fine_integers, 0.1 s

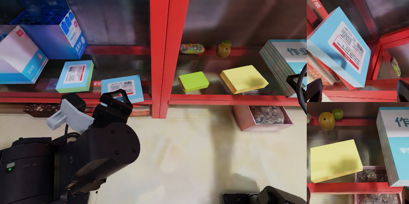R 275 -369 141, 83 -1 -56, -1 -100 1, 98. L 235 111 77, 92 -2 -38, 32 -48 81, 81. Camera 62 7 375, 52 1 -85, 2 -100 0
27480,-36942,14102,27665,-30,14689,9820,23546,11076,7682,19169,11148,12699,8122

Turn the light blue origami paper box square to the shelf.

27484,-36941,14113,27662,-28,14695,9820,23849,11376,4587,16573,12840,12134,8172
